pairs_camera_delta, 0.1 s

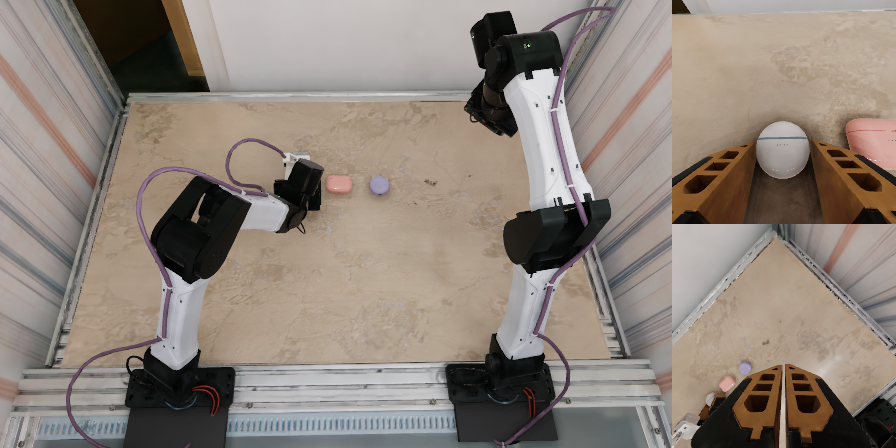R 296 -185 871, 26 17 95, 72 63 -30, 0. L -88 -88 1126, -1 -32 95, 100 -1 1, 49. Camera 950, 1 -50 -87

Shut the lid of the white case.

R: position x=+2 y=+8 z=-3 rotation rx=-2.0 ry=+0.3 rz=-0.1 | L: position x=+0 y=+0 z=+0 rotation rx=-0.1 ry=+0.0 rz=+0.0 grip=+19
